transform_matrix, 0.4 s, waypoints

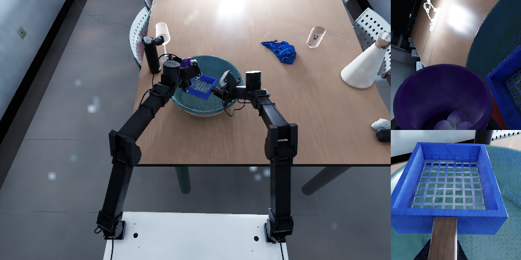R 580 -99 154, 40 83 -40, 90 -44 -2, 20. L 641 56 251, 92 -24 -32, -39 -35 -85, 64. Camera -127 -28 980, 52 3 -85, 2 -100 -2
right matrix: 0.196 0.897 0.397 0.580 0.348 -0.442 0.826 -0.099 0.917 -0.023 -0.399 0.154; gripper: 0.020
left matrix: -0.092 -0.385 0.918 0.641 -0.907 -0.347 -0.237 0.056 0.410 -0.855 -0.317 0.251; gripper: 0.064

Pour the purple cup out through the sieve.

right matrix: 0.196 0.897 0.397 0.580 0.349 -0.442 0.827 -0.099 0.917 -0.023 -0.399 0.154; gripper: 0.000
left matrix: -0.210 -0.345 0.915 0.643 -0.971 -0.032 -0.235 0.050 0.111 -0.938 -0.328 0.235; gripper: 0.050
